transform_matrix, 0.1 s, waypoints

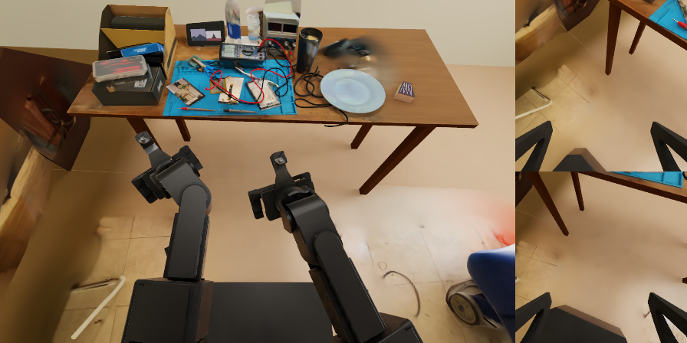R 465 -18 93, 66 25 -71, 36 -93 0, 99. L 511 257 92, 52 48 -71, 68 -73 -1, 99. Base. Camera 219 28 600, 50 -1 -87, 0 -100 1
right matrix: 0.662 0.356 0.660 0.465 0.250 -0.935 0.253 -0.018 0.707 -0.002 -0.708 0.093; gripper: 0.099
left matrix: 0.521 0.680 0.516 0.511 0.478 -0.733 0.483 0.257 0.707 -0.005 -0.707 0.092; gripper: 0.099
base: 0.000 0.000 0.000

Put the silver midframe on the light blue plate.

right matrix: 0.660 0.357 0.662 0.466 0.252 -0.934 0.252 -0.018 0.708 0.000 -0.706 0.093
left matrix: 0.526 0.674 0.519 0.511 0.477 -0.739 0.476 0.258 0.704 -0.003 -0.711 0.092
base: 0.010 -0.001 0.001
